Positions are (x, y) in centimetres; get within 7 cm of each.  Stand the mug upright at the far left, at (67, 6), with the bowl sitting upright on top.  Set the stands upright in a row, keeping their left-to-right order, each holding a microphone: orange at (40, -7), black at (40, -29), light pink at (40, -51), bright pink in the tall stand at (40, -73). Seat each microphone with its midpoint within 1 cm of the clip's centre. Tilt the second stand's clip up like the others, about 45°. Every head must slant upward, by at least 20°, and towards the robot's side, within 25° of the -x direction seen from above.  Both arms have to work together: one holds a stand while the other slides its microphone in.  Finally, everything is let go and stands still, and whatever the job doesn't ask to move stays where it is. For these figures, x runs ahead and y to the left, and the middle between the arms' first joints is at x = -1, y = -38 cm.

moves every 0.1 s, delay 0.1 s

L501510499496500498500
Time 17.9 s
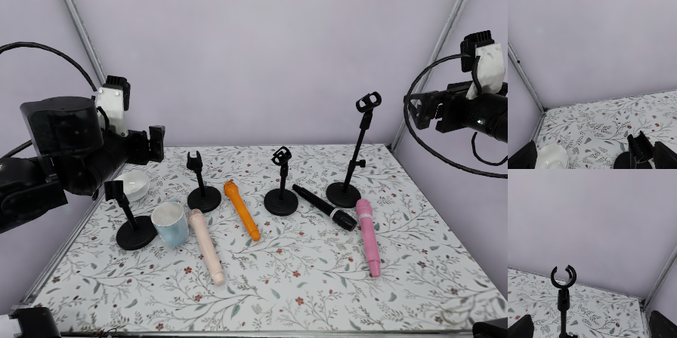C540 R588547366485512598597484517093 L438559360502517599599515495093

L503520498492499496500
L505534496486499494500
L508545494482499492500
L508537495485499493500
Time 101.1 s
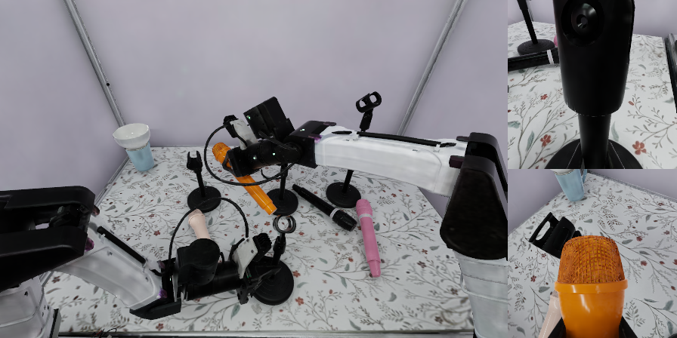C540 R482595371435559548569519570035 L511626316591528529531497405016

R487431483512484517490 L510447485506525483490
R486431479513483518490 L511447486507526483490
R487438480512484517490 L512448487507524483490
R488436477512483518490 L513448487507526482490
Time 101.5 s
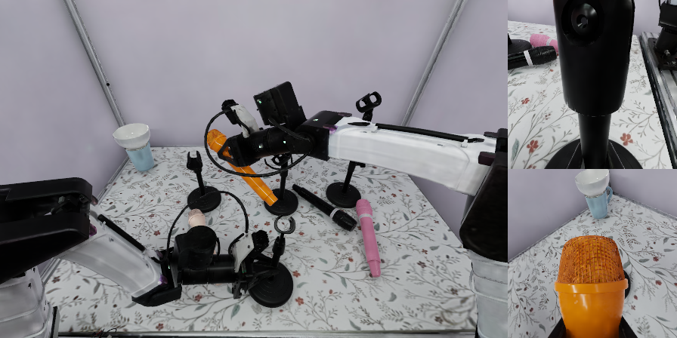C540 R480583367423549542557522579035 L511625315595528512515493401016

R488433474513482519490 L513451487507527482490
R491441478512485516490 L511454488507524483490
R491437475513483517490 L509461489507525485490
R492434472513482518490 L506466488507527487490
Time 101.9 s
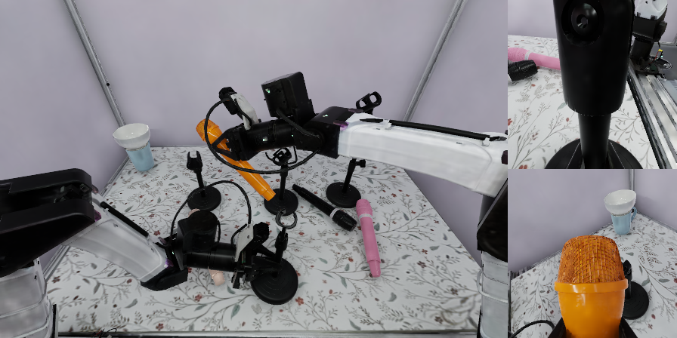C540 R477572361413537532542523588035 L513621315597523494496491401016

R493442475511484516490 L506468488507524487490
R495439472512483517490 L504469489507525487490
R497436470513482518490 L502470487506527488490
R498442473512485516490 L503471488506524488490
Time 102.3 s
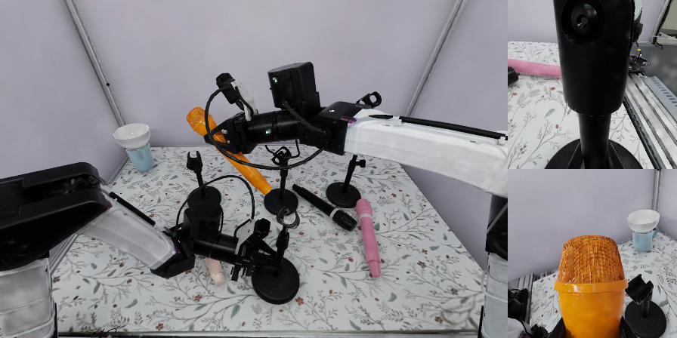C540 R475564356406527523529522593035 L514621314595521479480489403016

R500440469513484517490 L501473490506524489490
R502438465513483518490 L500477488506526489490
R502444467512485517490 L499478488506524490490
R504445461512484517490 L499480489506523490490
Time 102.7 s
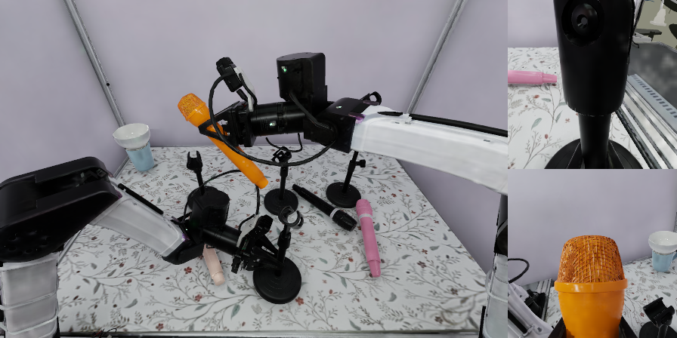C540 R474555350402516512515519597035 L515620314591518463464489407016

R506447456512483517490 L498482488505523491490
R507451457511484516490 L498482488505521491490
R510452452510484516490 L499483489504520491490
R512454447509483516490 L497484488504519491490
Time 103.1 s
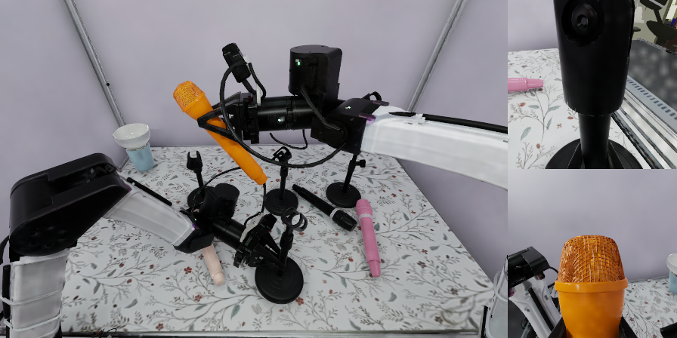C540 R475547343400505501502513599035 L515620313585518451452490413016

R512458443508483515490 L498484488503519491490
R515460440508483515490 L498483489503517490490
R518464440507484514490 L498482490503517489490
R519469446507486512490 L498482490503515489490
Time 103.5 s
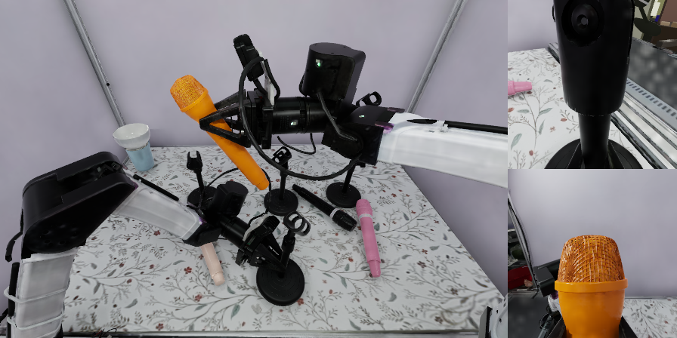C540 R478542330401496488488508599035 L516621312580518443443491418016

R521473448506486512490 L499484491503514489490
R523477449506487512490 L499487491502513490490
R518482459505489509490 L498486491501512491490
R518487464504491508490 L498492491501511490490
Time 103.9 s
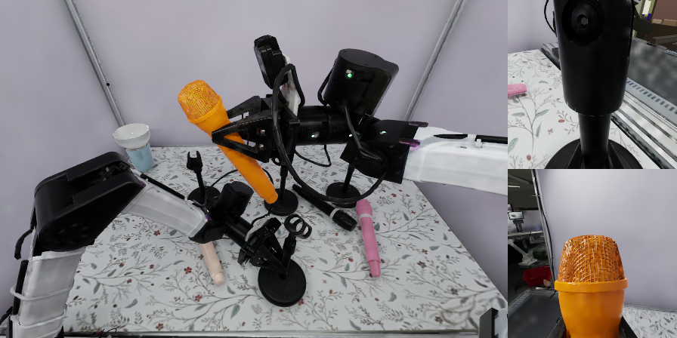C540 R484539318403491477477504597035 L517623312577518439439493421016

R518490468504492508490 L498495491502510489490
R514494475503494507490 L498492491502510489490
R511497481503495506490 L498491491502509489490
R509498487503496505490 L498491492502508490490
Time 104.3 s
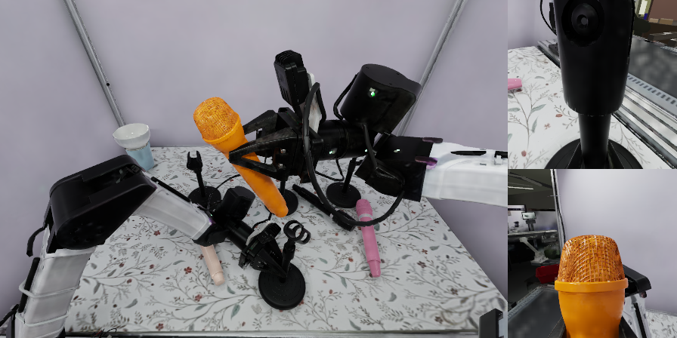C540 R489541311405488471471501596035 L517627312576517438438494422016

R508500490502497504490 L498493492501508491490
R507499492501497504490 L497495492501508493490
R506496494501498504490 L497496492500507494490
R506495495501498504490 L497497492499506496490
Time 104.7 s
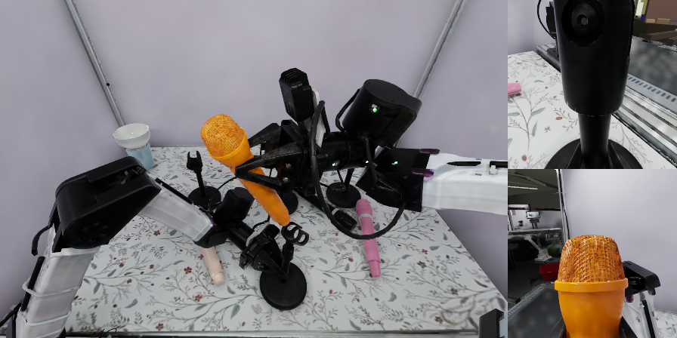C540 R491546309406488469469501595035 L517627312575515436436498424016

R505492495501499504490 L497497493499506496490
R505491497501499504490 L497499493499505497490
R505492498501500503490 L497501493499505497490
R505491498501500503490 L497501493498505498490
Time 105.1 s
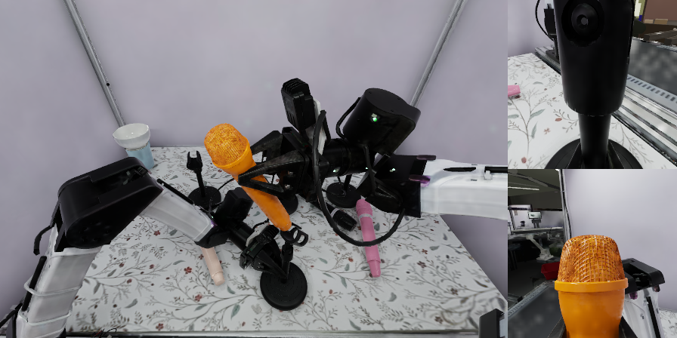C540 R492548309406488469468502595035 L517627312575514435435499424016

R505493498 L497501493498504498490
R504493498501500503490 L497501493498504499490
R503492499501499503490 L497501493499504499490
R503490499501499503490 L497501493499504499490
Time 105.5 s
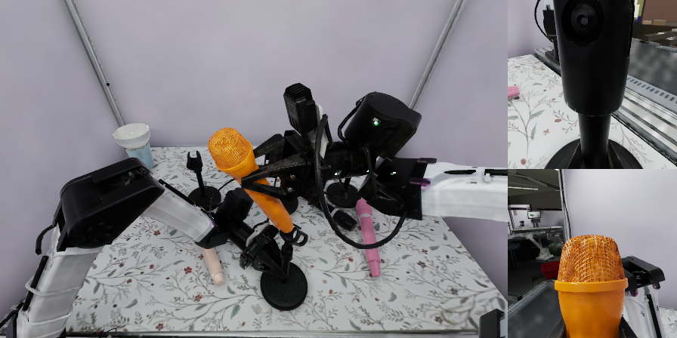C540 R492550309406488469469502595035 L517627312575513435434499425016

R502488498501499503490 L497501493499504499490
R502489498501499503490 L497501494499504499490
R501489498 L497501495499503499490
R501489498 L497501496
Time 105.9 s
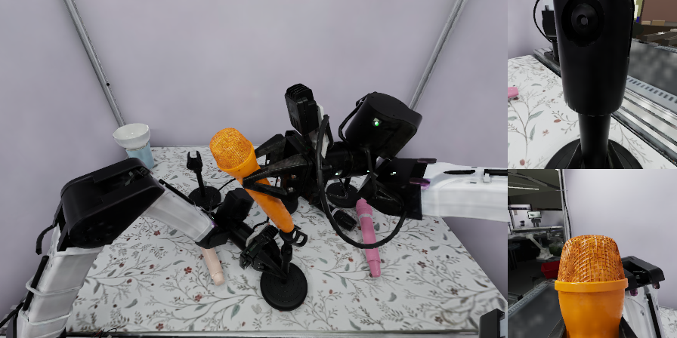C540 R493549309406488469468502595035 L517627311574513434434499425016

R501490498 L498501497
R501491499 L498501498
R500492499 L499501498
R500493499
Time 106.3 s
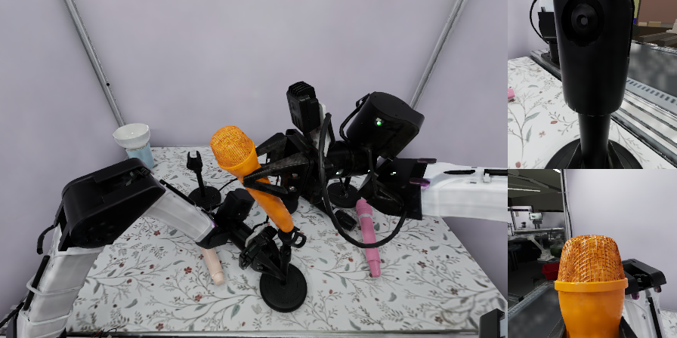C540 R493549309406487468468502595035 L516627311573512433432499426016

R500494499
R500494500
R500495500
R500497500
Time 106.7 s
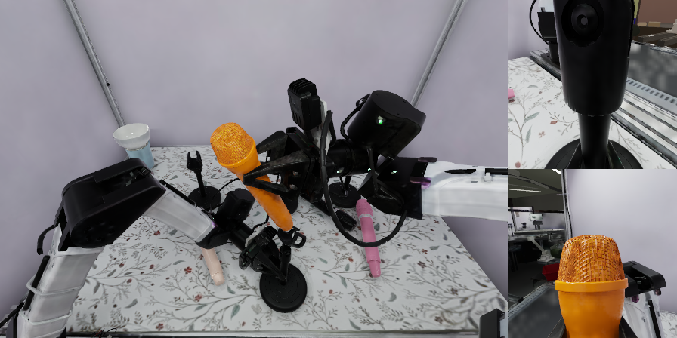C540 R493547309406486468468501595035 L516627311573512433432500426016

hold
hold
hold
hold
